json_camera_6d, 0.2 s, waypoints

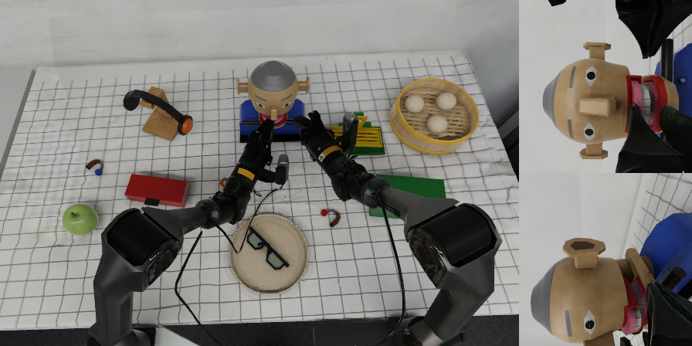R 102 -128 841, -40 -66 64, 15 64 76, 0. L 24 -108 830, 40 -82 40, 3 45 89, 24. Camera 857, -3 -44 -90
{"right": {"position": [0.102, -0.128, 0.841], "rotation": [0.906, -0.393, 0.156, 0.146, 0.638, 0.756], "gripper": 0.000}, "left": {"position": [0.024, -0.108, 0.830], "rotation": [0.917, 0.344, -0.203, 0.028, 0.452, 0.892], "gripper": 0.024}}

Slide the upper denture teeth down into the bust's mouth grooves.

{"right": {"position": [0.127, -0.112, 0.819], "rotation": [0.912, -0.391, 0.124, 0.177, 0.648, 0.741], "gripper": 0.000}, "left": {"position": [0.024, -0.088, 0.816], "rotation": [0.928, 0.322, -0.187, 0.028, 0.441, 0.897], "gripper": 0.006}}
